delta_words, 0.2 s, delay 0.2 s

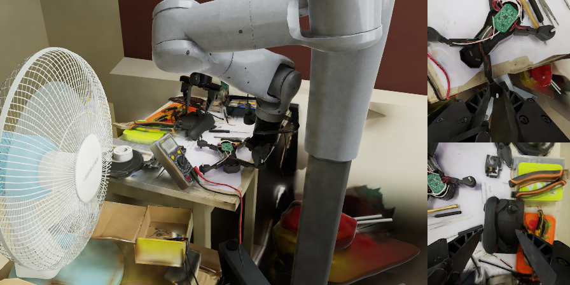R -55 524 1182, -19 97 -14, -91 -11 41, 62. L 131 571 921, -11 99 10, 66 0 75, 24. Camera 603, 0 48 88, 100 0 0

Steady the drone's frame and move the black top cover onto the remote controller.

R right 11 down 11 near 9 tipaway 7 cw 1 tipleft 5 close 1 L right 0 tipaway 0 close 9
